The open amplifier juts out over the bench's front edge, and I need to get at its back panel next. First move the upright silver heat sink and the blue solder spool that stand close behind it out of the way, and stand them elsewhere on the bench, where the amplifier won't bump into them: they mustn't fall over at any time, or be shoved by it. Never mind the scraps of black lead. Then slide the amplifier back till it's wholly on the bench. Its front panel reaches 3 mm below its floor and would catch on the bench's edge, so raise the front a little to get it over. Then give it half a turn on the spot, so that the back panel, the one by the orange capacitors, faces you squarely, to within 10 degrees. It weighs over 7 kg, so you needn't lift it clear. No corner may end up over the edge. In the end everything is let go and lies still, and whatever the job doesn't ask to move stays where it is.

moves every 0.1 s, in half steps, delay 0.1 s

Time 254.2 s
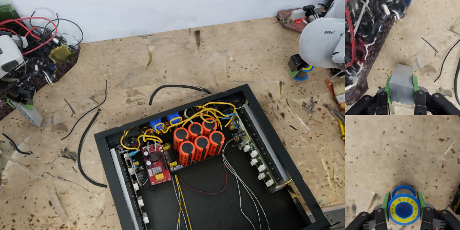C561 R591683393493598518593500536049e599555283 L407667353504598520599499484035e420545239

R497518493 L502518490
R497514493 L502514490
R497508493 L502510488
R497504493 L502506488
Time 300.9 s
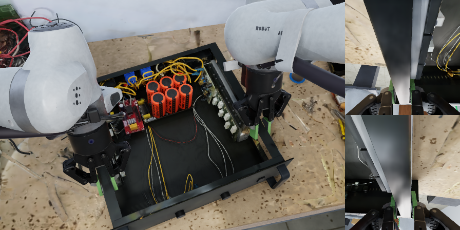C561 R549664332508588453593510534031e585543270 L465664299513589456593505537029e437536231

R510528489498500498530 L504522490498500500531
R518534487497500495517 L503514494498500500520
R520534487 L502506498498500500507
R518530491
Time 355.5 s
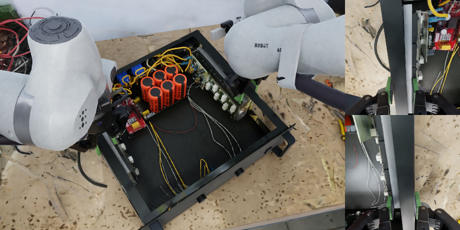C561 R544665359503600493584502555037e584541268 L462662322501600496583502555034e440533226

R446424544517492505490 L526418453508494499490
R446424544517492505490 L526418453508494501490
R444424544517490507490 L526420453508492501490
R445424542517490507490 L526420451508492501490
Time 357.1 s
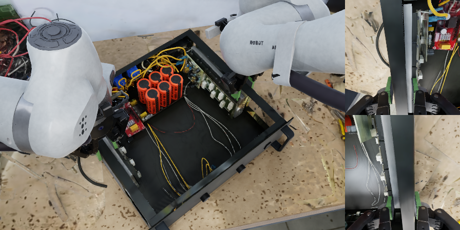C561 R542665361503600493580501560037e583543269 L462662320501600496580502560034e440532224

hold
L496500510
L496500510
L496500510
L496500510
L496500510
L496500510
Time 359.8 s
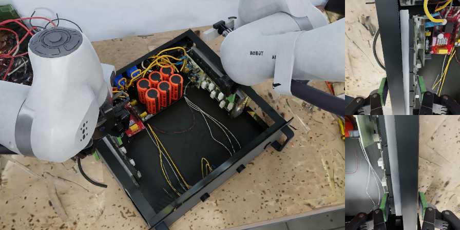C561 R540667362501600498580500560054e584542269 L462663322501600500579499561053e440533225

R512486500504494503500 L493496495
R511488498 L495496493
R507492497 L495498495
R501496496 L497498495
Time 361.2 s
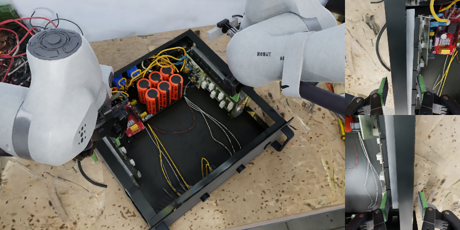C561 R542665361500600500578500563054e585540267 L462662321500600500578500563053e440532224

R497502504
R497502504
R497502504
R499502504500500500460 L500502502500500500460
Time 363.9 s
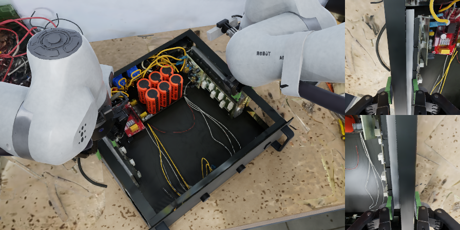C561 R542665361500600500578500562037e585540267 L462662321500600500578500563034e440532224

R499502504
R499502504
R499502504
R499502504
R497496506 L499494504
R495490507500502500490 L501486506500502498490
R492482509 L502480511
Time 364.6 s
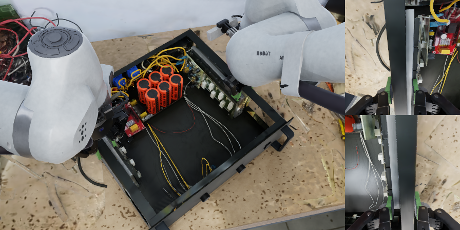C561 R542665361500600500578500562037e585540267 L462662321499600500578501563034e440532224

R492476511 L502472512
R490470515 L504464513
R487462518 L506458511
R484456522 L508450511505502497490
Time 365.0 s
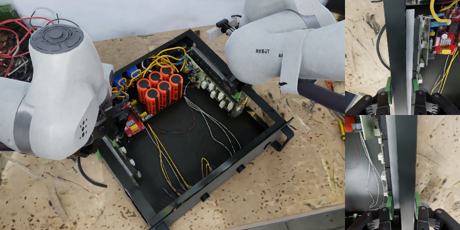C561 R542665361500600498578501562037e584541267 L462662321499600498578502563034e440533224

R484450526 L510444512505502497490
R481444529506502501490 L510436512507502497490
R479436533508502501490 L512430512507502495490
R476430537510502502490 L514422512507502495490
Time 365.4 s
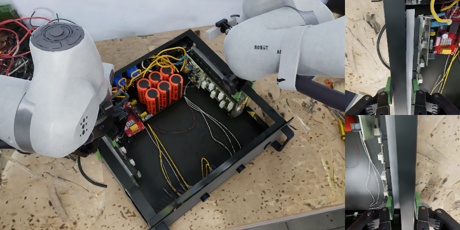C561 R542665361501600496578502562037e584542268 L462662321499600497578503563035e440533225

R473424540510502502490 L516414513507502495490
R471424542512502502490 L519414509509502497490
R469424542512502502490 L519416507509502497490
R469424544514502502490 L519416505511502498490
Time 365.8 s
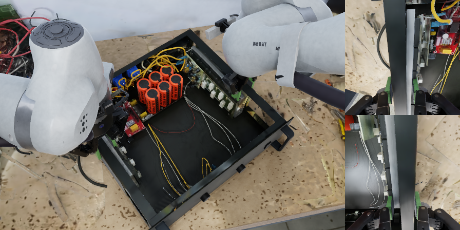C561 R542665361502600494578502562037e584542269 L462662321500600496578503563035e440533225

R466424545514502502490 L522416501511502498490
R464424545514502504490 L522416500509502497490
R464424547515502504490 L525416498509502497490
R462424547515502504490 L525416496509502497490
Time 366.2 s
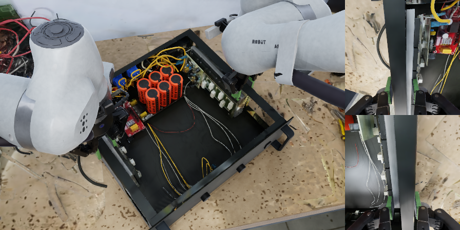C561 R542665361502600493578503562037e584543269 L462662321500600496578503563035e440533225

R462424547515502504490 L525416494509502497490
R460424548515502504490 L526416492509502497490
R460424548515502504490 L526416490509502497490
R460424548517502505490 L526416488509502497490
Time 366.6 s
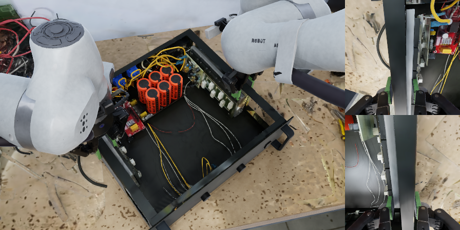C561 R542665361502600493578503562037e584543270 L462662321500600496578503563035e440533225

R458424548517502505490 L527416486509502497490
R458424548517502505490 L527416484509502497490
R456424550517502505490 L527416482509502497490
R456424550517502505490 L529416480509502497490
R456424550517502505490 L530416478509502497490
R453424551517502505490 L530416478509502497490
R453424551517502505490 L530416476509502497490
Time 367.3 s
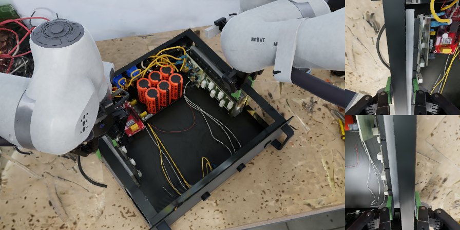C561 R542665362502600492578503562037e584543270 L462662321500600496578503563035e440533225

R451424551517500505490 L530416474509502497490
R451424551517500505490 L531416472509502497490
R451424551517500505490 L533416471509500497490
R449424551517498505490 L533416471509500497490
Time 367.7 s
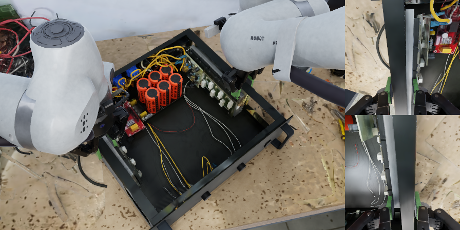C561 R542665362502600492578503562037e584544270 L462662321500600496578503563034e440533225

R449424551519498505490 L533416469511498498490
R447424550519498505490 L534416467511498498490
R448424548519498505490 L534416465511498498490
R448424548519496505490 L534416465511496498490
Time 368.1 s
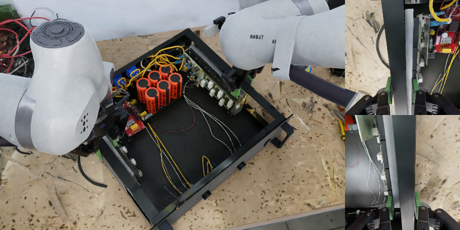C561 R542665363502600492578503563037e584544271 L462662321500600496578503563034e440533225

R446424548519496505490 L534416463511496498490
R446424548517496505490 L535416461511494498490
R446424548517496505490 L535416461511494498490
R446424546517496505490 L535416461511494498490
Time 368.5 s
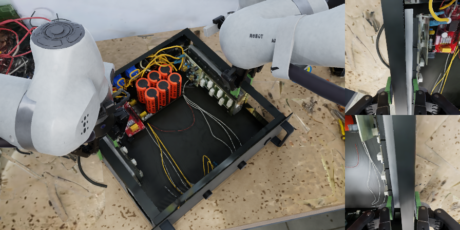C561 R541665363502600492577503564037e584544271 L463662320500600496577503564034e440533225

R444424544517496505490 L535418459509494497490
R444424544517496505490 L535418459509494497490
R445424542518496503490 L535418459509494497490
R445424542518496503490 L535418459508494499490
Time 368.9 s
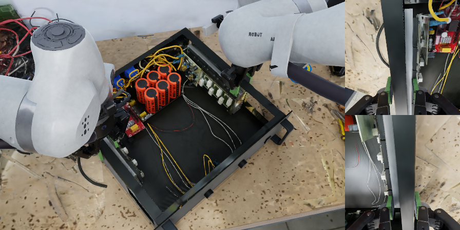C561 R541665364502600492576503565037e583545272 L463662320500600496576502565034e440533224

R445424542518496503490 L535418457510494500490
R443424542518494503490 L535418457510494500490
R443426540518494503490 L533418457510494500490
R443426540518496503490 L533418457511494498490
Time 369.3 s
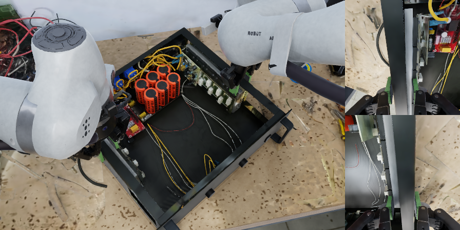C561 R541665365502600492575503566037e583545272 L463662319500600496575503566034e440532224

R443426538517496505490 L533418457511494498490
R443426538517496505490 L533418457509494497490
R441426537517496505490 L533418457508494499490
R441426537518496503490 L533418457508494499490
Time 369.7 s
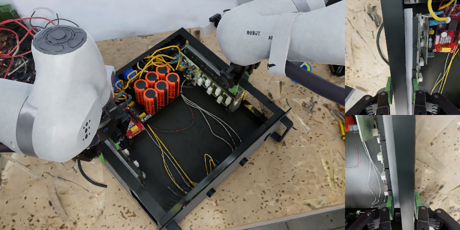C561 R540665365502600493574503567037e583546272 L464662318500600496574502567034e440532223

R441426537518494503490 L536418455508494499490
R441426537518494503490 L536418455508492499490
R440426535517494505490 L536418455509492497490
R440426535517494505490 L536420455509494497490
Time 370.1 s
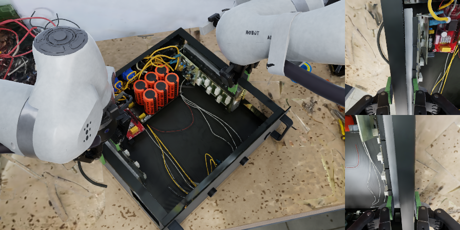C561 R540665366502600493573503568037e583546273 L464662318500600496573503568034e441532223

R440426533517496505490 L536420455511494498490
R440426533516496503490 L536420455511494498490
R440426533516494503490 L536420455511494498490
R440426533516494503490 L536420455509492497490
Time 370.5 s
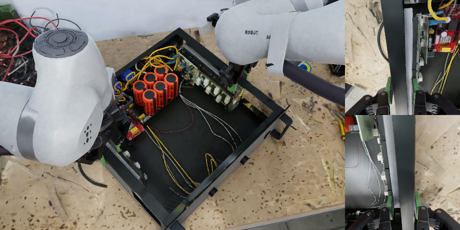C561 R539665366502600493572503569037e583546273 L464662317500600496572502569034e441531222

R440426533515494504490 L536420455508492499490
R440426533515496504490 L535420457508494499490
R440426531515496504490 L535420457508494499490
R440426531515496504490 L535420457509494497490
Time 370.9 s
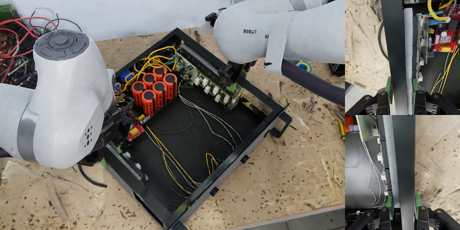C561 R539665367502600493571503571037e583547273 L465662316500600496571502571034e441531222

R450440522515496504490 L528434462508494499490
R459452514515496504490 L520450465508494499490
R467464507515496504490 L515462470508496499490
R471472502515496504490 L511470471508496499490
R476478498515496504490 L508478473508496499490
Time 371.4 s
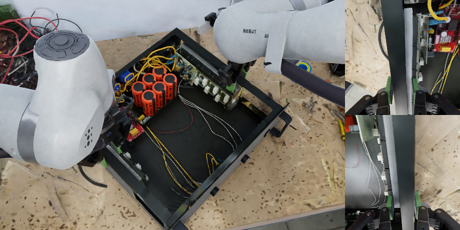C561 R539665367502600493570503571037e583547273 L465662316500600496570503571034e441531222

R476480498515496504490 L508478473508496499490
R479484495514498504490 L504484474508496499490
R481490491512498504490 L502490476508496499490
R486494488512498504490 L500494478508496499490
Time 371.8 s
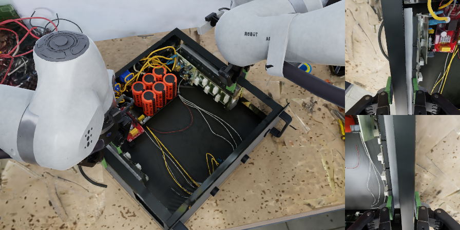C561 R539665367501600495570503571037e583546273 L465662316500600497570502571034e441531221

R488498486510498504490 L497498479508496499490
R491502482510498504490 L497504481506496499490
R493506481508498503490 L495508481506496499490
R493506481506498501490 L495508481506496499490
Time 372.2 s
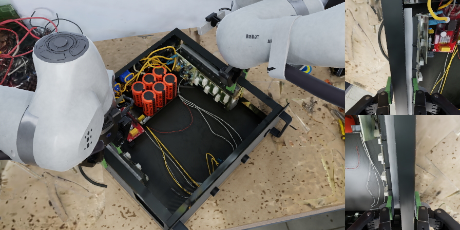C561 R539665367500600497570502572037e583545272 L465662316500600497570502571034e441531221

R493506479 L495508481506496499490
R493506479 L495508481506496499490
R493506479 L495508481506496499490
R493506479 L495508481506496499490
R493506479 L495508481506496499490
R493506479 L495508481506496499490
R493506479 L495508481506496499490
R493506479 L495508481506496499490
R493506479 L495508481506496499490
R493506479 L495508481506496499490
R493506479 L495508481506496499490
R493506479 L495508481506496499490
R495498493 L497498493506494499490
R495490507 L501488506506494499490
R494484509 L503482509506494499490
R494478511 L502476511506494499490
R492474513506498501490 L504470511506494499490
R489468517506498501490 L506464511506494499490
R487462518506498501490 L508456511506494499490
R484456522506498501490 L510450512508494499490
R482450523506498499490 L513444510508494499490
R479444527506498499490 L515438510508494499490
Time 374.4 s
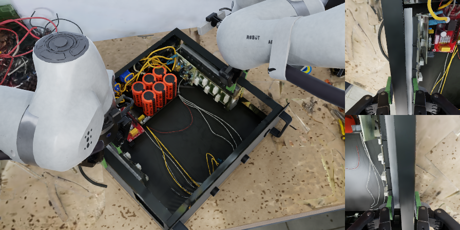C561 R539665367500600497570502572037e583545272 L465662316500600497570502571034e441531221

R477438531508498499490 L515432510508494499490
R475432532508498499490 L517426511508494499490
R472432534510498502490 L519426509508494499490
R470432534512498502490 L519426507508494499490
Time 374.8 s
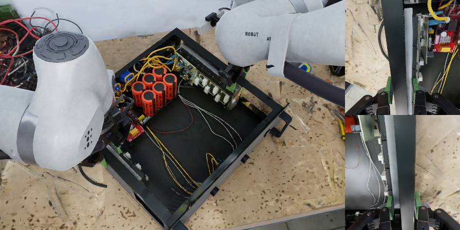C561 R539665367501600495570503572037e583546273 L465662316500600497570502571034e441531221

R470432536512498502490 L521426505508494499490
R468432537514498502490 L522426501508494499490
R466432537514498502490 L524426500508494499490
R463432539514498502490 L525426498508494499490
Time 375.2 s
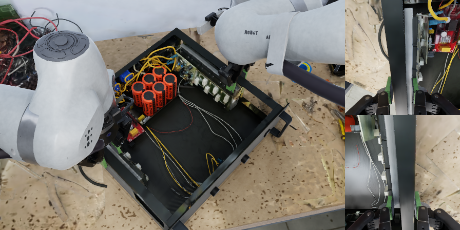C561 R539664367501600494570503572037e583546273 L465662316500600497570502571034e441531221

R463432539514498502490 L527426496508494499490
R461432538514498502490 L527426496508494499490
R461432540514498502490 L527426494508494499490
R459432540514498502490 L530426493508494499490
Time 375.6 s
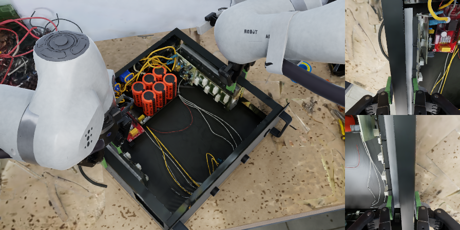C561 R539664367501600494570503572037e583546273 L465662316500600497570502571034e441531221

R459432540516498503490 L530426491508494499490
R457432542516498503490 L530426489508494499490
R457432542516498503490 L530426487508496499490
R455432541516498503490 L533426485508496499490
R455432543516498503490 L533426485508496499490
R453432543516498503490 L533426483508496499490
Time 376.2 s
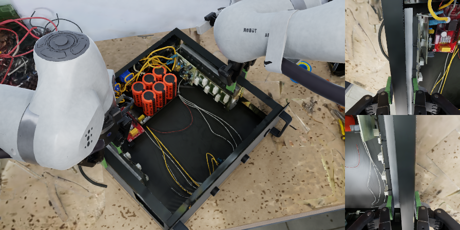C561 R539664367502600493570504572037e583547274 L465662316500600497570502571034e441531221

R453432543516498503490 L533426481508496499490
R451434543516498503490 L534426479508496499490
R451434543517498505490 L536426477508496499490
R451434543517498505490 L536426475508494499490
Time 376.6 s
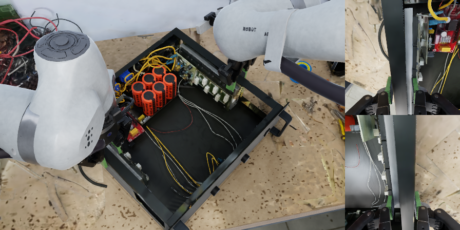C561 R539664367502600493569504572037e583547274 L465662316500600497570502572034e441531221

R448434544517496505490 L536426475508494499490
R448434544517496505490 L537426473508492499490
R446434544517496505490 L537426471508492499490
R446434544517496505490 L537426471508492499490
R445434542517494505490 L537426469508492499490
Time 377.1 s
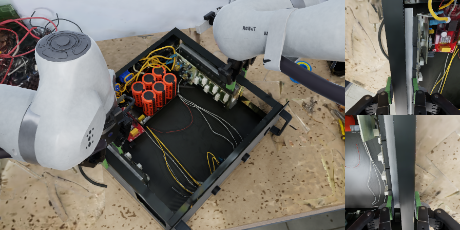C561 R538664368502600493569504573037e583548274 L466662316500600496569502572034e441531221

R445434542517494505490 L537426469508492499490
R443434542517494505490 L538426468508492499490
R443434540515494504490 L538426468509492497490
R441434539515494504490 L538426466509492497490
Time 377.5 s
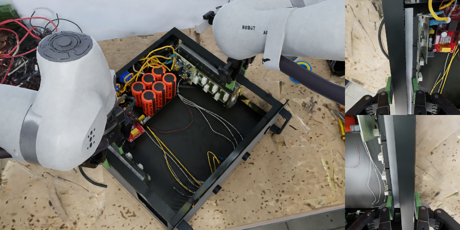C561 R538664369502600493568504574037e582548275 L466662315500600496568503574034e441531221

R441434537515494504490 L536426465509492497490
R441434537515494504490 L536426465511492498490
R439434537515494504490 L536426463511492498490
R440434535515494504490 L536426463511492498490
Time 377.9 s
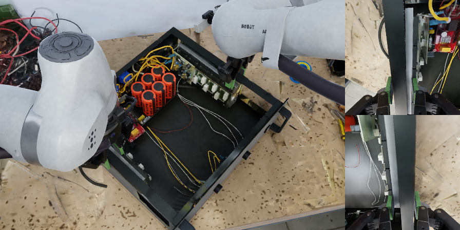C561 R538664369502600493567504574037e582548275 L467662315500600496567503575034e441531221

R440434535515494504490 L537426461511492498490
R440434533515494504490 L537426461511492498490
R438434533515494504490 L537428461511492498490
R438434533515494504490 L537428461511492498490
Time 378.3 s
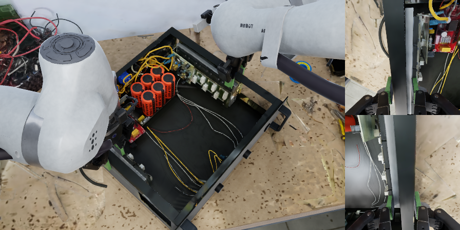C561 R538664370502600493565504575037e582549276 L467661315500600496565503576034e441531221

R438434533515494504490 L537428461509492497490
R438434531515494504490 L537428459509492497490
R438434531515494504490 L537428459509492497490
R436434530515492504490 L537428459509492497490
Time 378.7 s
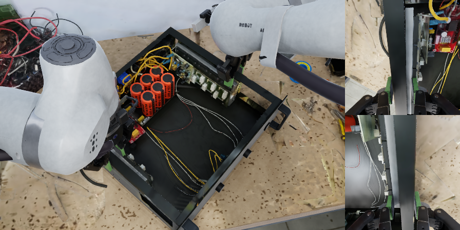C561 R537664370502600493564504576036e582549276 L467661314500600497564503577034e441531220

R436434530515492504490 L537428457511492498490
R437434528515492504490 L539428458511492498490
R437434528515492504490 L539428458511492498490
R437434526515492504490 L539428458509492497490
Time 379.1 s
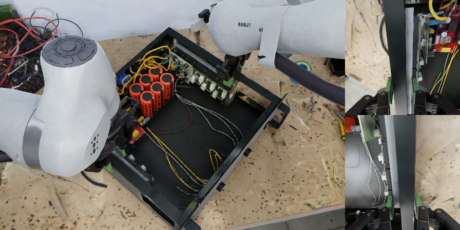C561 R537664371502600494563504577036e582550276 L468661313500600497563503578034e442530220

R437434526515494504490 L539428458509492497490
R437434526515494504490 L539428458509492497490
R437434526515494504490 L539428458509492497490
R435434526514492504490 L539428458509492497490
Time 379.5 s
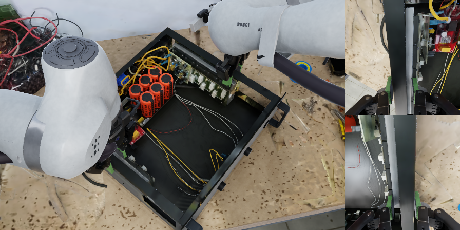C561 R536664371502600494562504578036e582550276 L468661313500600497562503579034e442530219

R435434524514492504490 L539428456511492498490
R435434524514492504490 L539428456511492498490
R435436524514492504490 L539428458511492498490
R436436522514494504490 L539428458509492497490
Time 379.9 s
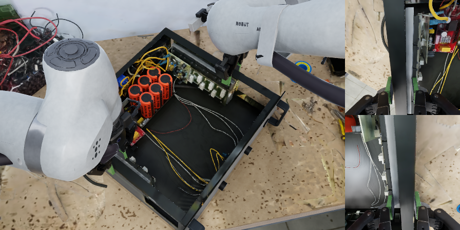C561 R535664372502600494560504580036e581550277 L469661312500600497560503580034e442530219

R436436522514494504490 L539428458509492497490
R445448516514494504490 L530442462509494497490
R456458509514494504490 L524454465509494497490
R456458509514496504490 L521454467509494497490
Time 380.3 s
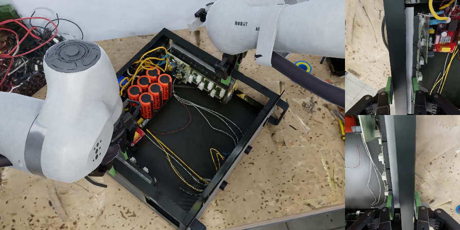C561 R535664372502600494560504580036e581551277 L469661312500600497559503580034e442530219

R463468504514496504490 L517464468508494499490
R467476501514496504490 L513472470508494499490
R472482498514496504490 L509480471508494499490
R472482498514496504490 L508480473508494499490
R475486494512496504490 L506484473508494499490
R479492493512496504490 L504490474508494499490
R482496489512496504490 L502494476506494499490
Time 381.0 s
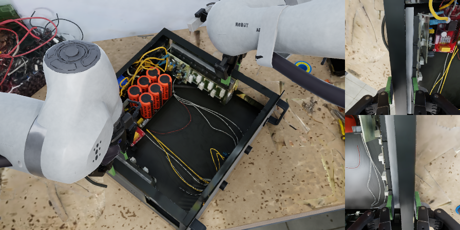C561 R535664372501600495560503580036e581550277 L469661312500600497559502581034e442530218

R484500487510496504490 L498500477506496499490
R488504484510496504490 L495504479506496499490
R488506484508496503490 L495506479506496499490
R488506484508496503490 L495506479506496499490
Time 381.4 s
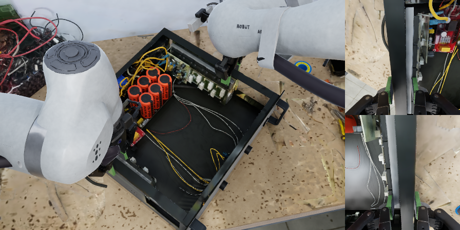C561 R535664372501600496559503580037e582550276 L469661312500600497559502581034e442530218

R488506484508496501490 L495506479506496499490
R488506484506496501490 L495506479506496499490
R488506484506496501490 L495506479506496499490
R488506484506496501490 L495506479506496499490
